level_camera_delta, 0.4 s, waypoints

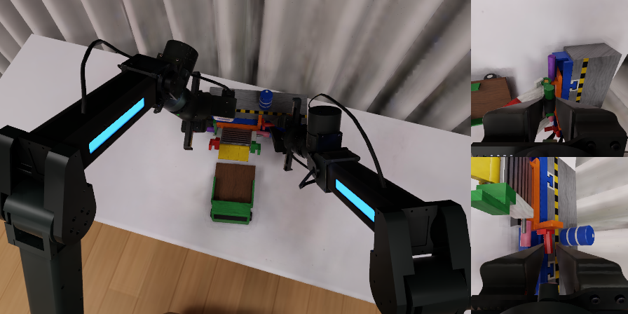R 93 672 369, -44 60 67, 7 -72 69, 14. L -63 640 361, 36 92 16, 10 -21 97, 14. Camera 763, 0 92 39, 100 0 0

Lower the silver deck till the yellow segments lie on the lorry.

R500502498500500500499 L499502490502499500486
